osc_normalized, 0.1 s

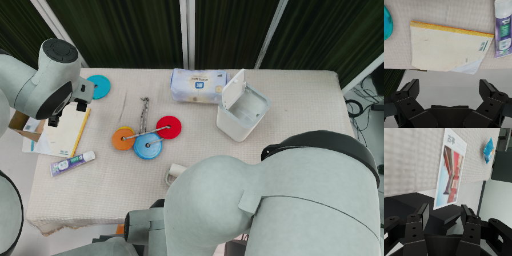R 126 -95 45, 6 -84 -54, 12 -53 84, 45. L 437 480 168, -3 47 -88, -100 -6 0, 85. Camera 113 18 871, 38 3 -92, 7 -100 0

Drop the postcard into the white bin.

[0.002, -0.011, -0.045, 0.000, 0.000, 0.000, -0.05, 0.000, 0.000, 0.000, 0.000, 0.000, 0.000, -1.00]
